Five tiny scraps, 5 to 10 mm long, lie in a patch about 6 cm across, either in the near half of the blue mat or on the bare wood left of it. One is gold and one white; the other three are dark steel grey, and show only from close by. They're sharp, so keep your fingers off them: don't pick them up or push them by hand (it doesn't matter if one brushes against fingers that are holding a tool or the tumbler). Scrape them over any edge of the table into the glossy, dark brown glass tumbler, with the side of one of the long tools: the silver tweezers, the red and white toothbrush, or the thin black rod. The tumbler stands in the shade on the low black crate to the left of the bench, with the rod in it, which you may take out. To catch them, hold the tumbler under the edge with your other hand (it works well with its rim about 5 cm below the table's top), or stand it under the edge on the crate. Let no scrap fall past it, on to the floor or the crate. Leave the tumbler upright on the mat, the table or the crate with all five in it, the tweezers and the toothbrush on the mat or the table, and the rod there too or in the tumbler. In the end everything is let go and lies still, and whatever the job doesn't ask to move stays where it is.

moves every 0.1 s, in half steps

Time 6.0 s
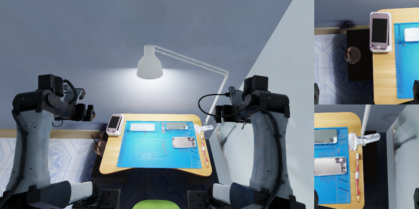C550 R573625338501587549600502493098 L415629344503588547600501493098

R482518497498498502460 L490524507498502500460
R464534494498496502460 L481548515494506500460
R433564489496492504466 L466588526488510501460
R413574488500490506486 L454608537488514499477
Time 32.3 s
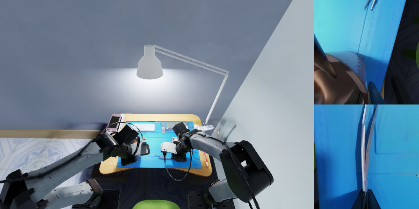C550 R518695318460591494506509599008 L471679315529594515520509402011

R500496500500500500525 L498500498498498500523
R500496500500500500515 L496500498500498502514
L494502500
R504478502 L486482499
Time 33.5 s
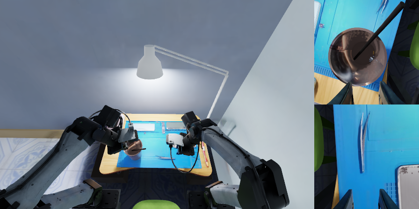C550 R524674319458591497508507599027 L461656320536592513524505403029

R513478487494496496500 L453456483484516499500
R507490491496496498500 L470478474486516501500
R504490498 L482492473488512503500
R502490502 L490502477492508503500
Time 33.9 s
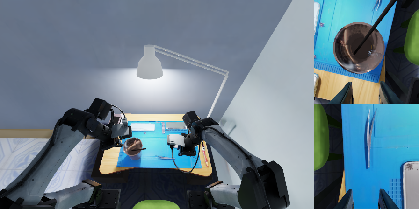C550 R525673317459591494507509599027 L458652319539592507518500402029

R502490504 L491504485494504502500
R502490506 L491502489
R502490506 L489502491
R502490506 L489504493
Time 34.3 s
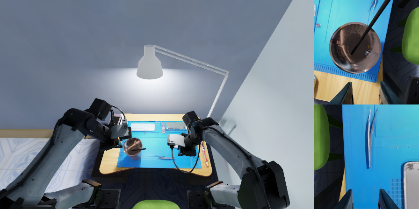C550 R525673317459591494507510599027 L458652319539592506517499401029

R502490506 L489502493
R502490506 L489502493
R502492506 L489502493
R500494504 L490502495
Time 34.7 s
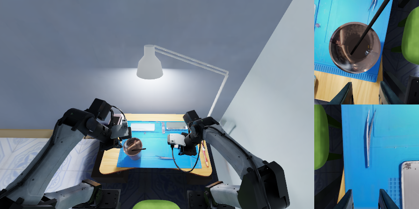C550 R525672318459591495507509599027 L458652319539592505516499401029

L490502495
L492502495
L492502495
L492502495
L491502493
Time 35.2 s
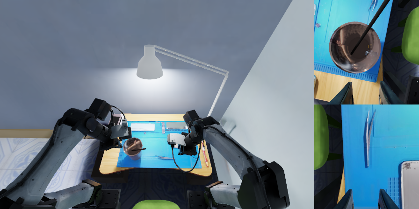C550 R525671318459591495507509599027 L458652318539592505516499401029

L492502495
L492502495
L492502495
L492502497
L492502497
L492502497
L492502497
L492502497
L492502497
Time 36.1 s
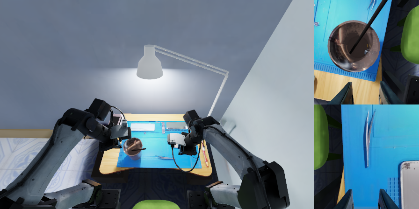C550 R525671318459591495507509599027 L457652318539592505517498401029

L494502496
L496502498
L496502498
L496502498
